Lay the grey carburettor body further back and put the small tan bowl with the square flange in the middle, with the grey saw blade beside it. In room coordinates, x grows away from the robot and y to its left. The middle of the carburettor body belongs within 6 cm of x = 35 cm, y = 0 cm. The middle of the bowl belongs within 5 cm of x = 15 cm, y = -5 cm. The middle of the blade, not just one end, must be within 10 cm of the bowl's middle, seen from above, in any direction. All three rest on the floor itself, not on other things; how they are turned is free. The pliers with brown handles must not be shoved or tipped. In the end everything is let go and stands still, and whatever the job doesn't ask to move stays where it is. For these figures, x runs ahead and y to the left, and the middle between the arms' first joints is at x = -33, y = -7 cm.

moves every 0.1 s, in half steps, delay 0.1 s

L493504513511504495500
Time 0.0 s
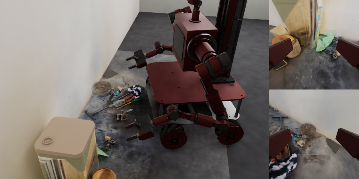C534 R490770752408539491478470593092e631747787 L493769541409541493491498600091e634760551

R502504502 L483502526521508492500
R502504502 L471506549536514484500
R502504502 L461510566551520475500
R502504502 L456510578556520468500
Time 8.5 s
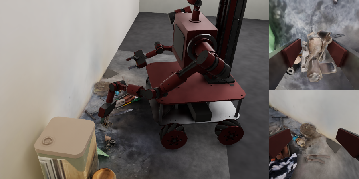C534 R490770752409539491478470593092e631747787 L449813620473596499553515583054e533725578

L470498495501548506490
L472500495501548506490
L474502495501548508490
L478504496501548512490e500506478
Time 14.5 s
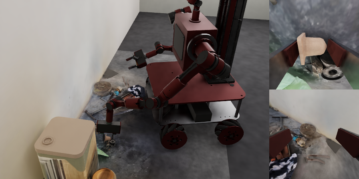C534 R490770752409539491478470593092e631747787 L459831590490599498599511501045e533728561

L500500500500500500489
L500500500500500500489
L500500500500500500489
L500500500500500500495
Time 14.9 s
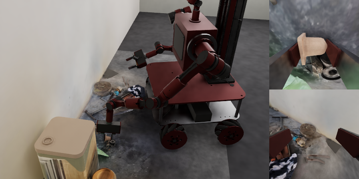C534 R490770752409539491478470593092e631747787 L459831590489599498599511501043e533728561

L500500500500500500495
L500500500500500500495
L500500500500500500505
hold
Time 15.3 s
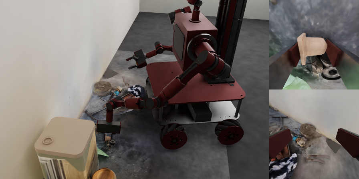C534 R490770752409539491478470593092e631747787 L459831590489599498599511501043e532728562

hold
L502476502498498496500
L504452504495496489500
L516454540495492489500
L530462578495490493500
L542484601496492496500
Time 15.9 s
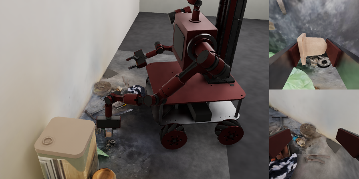C534 R490770752409539491478470593092e631747787 L463822602497600494600504508043e532725570

L548500614496492496500
L552502618498492498500
L550500620500494502500e531504588
L547504605500494502500e536506580
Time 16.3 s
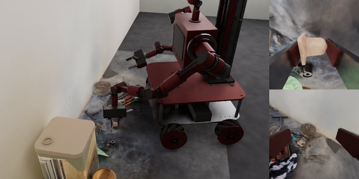C534 R490771752409539491478470593092e631747787 L472822623497600493599504513043e535725583

L544506597502494502500
L531516570504494504500
L521528544503496506500
L512534523504498504500
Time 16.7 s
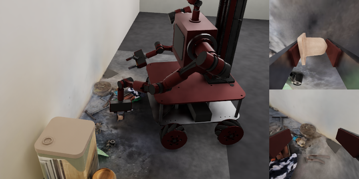C534 R490771752409539491478470593092e631747787 L480827639495600495598506518043e540726595

L503536506504498504500
L500518502
hold
Le503496510
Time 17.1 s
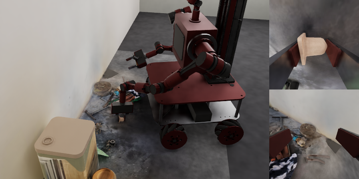C534 R490771752409539491478470593092e631747787 L480830640493600496598508519043e541727596

Le503496510
hold
hold
hold
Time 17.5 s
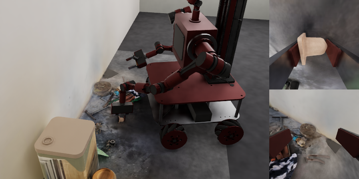C534 R490771752409539491478470593092e631747787 L480830640493600496598508519043e542727596

hold
hold
hold
L500500500500500500519
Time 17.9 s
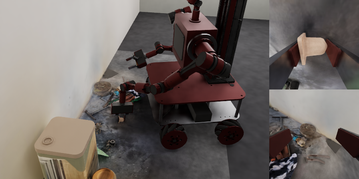C534 R490771752409539491478470593092e631747787 L480830640492600496598508519051e542727596

L500500500500500500519
hold
hold
hold
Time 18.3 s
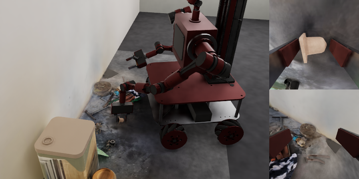C534 R490771752409539491478470593092e631747787 L480830640492600496598508519062e541726596

hold
R496508479479500508500 L500476500501500492500
R492518461460498514500 L502452498502500482500
R490532441457494508492 L483440468512498483500
R488540426458492502492 L466438438520496486500
R483546412458490494491 L458462403522496484500
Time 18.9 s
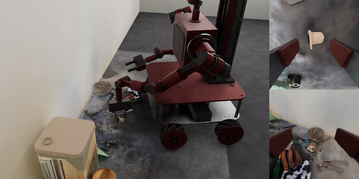C534 R488777740407529477476499597085e627748789 L478819633505600504598494519062e537724588

R480552399461486486492 L447476390524494486500
R481554397466480480490 L448478384523492492500
R483554398470478475492 L454478385523494496500
R482552400477476469491 L464484398521494508500
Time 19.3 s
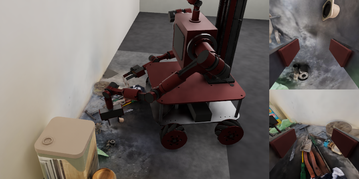C534 R485789717416534456466530589072e609752794 L467814609512597522597483520062e534727569

R483552398481472466492 L471486414520494518500
R483552398490470463490 L485496436517498528500
R482552400498470460492 L488498459514498538500
R485550396508470459490 L502504480508498521500
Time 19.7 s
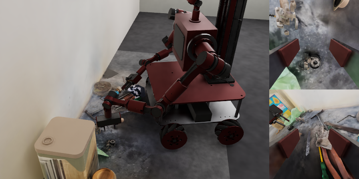C534 R482802694441551437460549577058e580753795 L462811596491593536598502520062e542737553

R485550396514470459492 L507506495
R488548400522474462491
R489546408530476465493
R493542429535482473495
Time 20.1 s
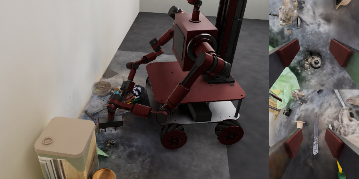C534 R481814673474575439459548577045e553753779 L463812595489593536598503521062e547741550

R495540451540486480500
R495544469547490491500
R496544483550494499500
R499538492552496503500
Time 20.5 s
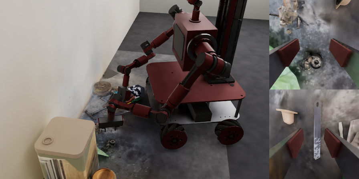C534 R480825667485594468457523587042e537749756 L463812595489593536598503521062e547741550

R498532496553498508500
R498514496529498507500e503496430
R501498492e514506479
hold
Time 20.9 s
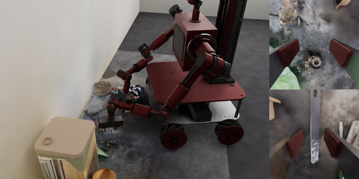C534 R480828666481598490456500590042e533746740 L463812595489593536598503521062e547741550

hold
hold
R502502500503500492500
R502506500505500486500
R500504500503500490500
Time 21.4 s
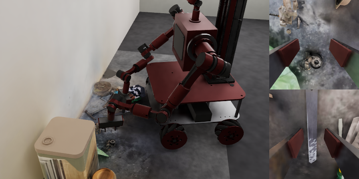C534 R480830667486599493456500590042e533746739 L463812595489593536598503521062e547741550

Re490492495 Le498498500
R500502500505500494500
R500502500505500494500e490488485 Le498500500
R500500498503500492500
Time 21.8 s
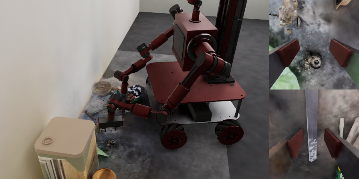C534 R480830667490599495456500590041e530743735 L463812595489593536598503521062e547741550

R500502500503500492500
R500504498
R500506498
Re498498498 Le500500502
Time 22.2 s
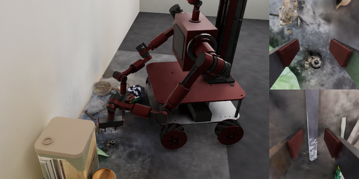C534 R480831667494600497456500590041e529742733 L463812595489593536598503521062e547741550

R500502500
hold
Re498498498 Le498498500
R500504500
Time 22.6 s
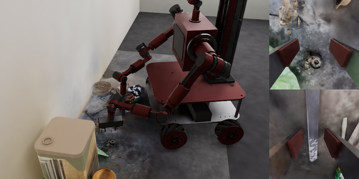C534 R481831667494600496456501590041e529742733 L463812595489593536598503521062e547741550

Re500498496 Le500500502
R500504500
R500506500
hold
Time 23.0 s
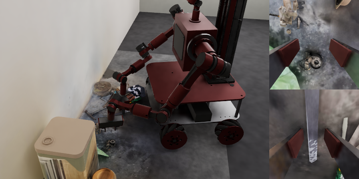C534 R480832667494600496456500590041e529742733 L463812595489593536598503521062e547741550

R500502500
R500504500
R500506500
R500504500
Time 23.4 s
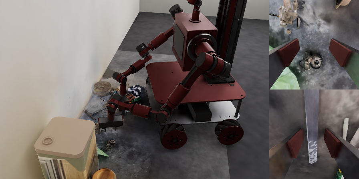C534 R480833667494600496456500590041e529742732 L463812595489593536598503521062e547741550

R500504500
R500506500
R500500500
R500500500
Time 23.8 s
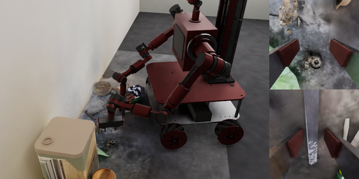C534 R480833667494600497456500590041e529742732 L463812595489593536598503521062e547741550

R500500500
R500498502
hold
R502500500500500500460
R502500498500500500460
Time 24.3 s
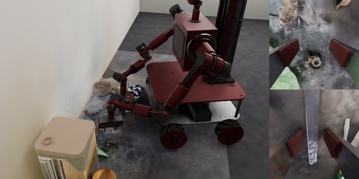C534 R480833668493600497455500589021e529742732 L463812595489593536598503521062e547741550

R506504501500500498480
R500500502500500500480
R500500500500500500480
hold
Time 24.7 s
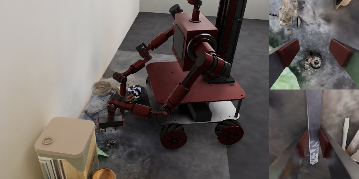C534 R481832667494600495455502589021e529741733 L463812595489593536598503521062e547741550

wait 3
R498482498494496497490
R497464494488492497490
R484474480490478497490
R473486465492466495490e488478457
R470498459498466498490e491470431
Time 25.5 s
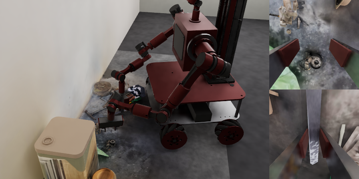C534 R478828663499599489441509580021e527739731 L463812595489593536598503521062e547741550

R474510459502468500490
R483516472507480507490
R495510491508494505490e503490470 Le498498500
R498512496508496505490
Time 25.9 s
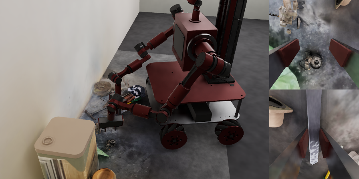C534 R475830657498600492429504570021e526734720 L463812595489593536598503521062e547741550

R498512498506498505490
R500502496
hold
hold
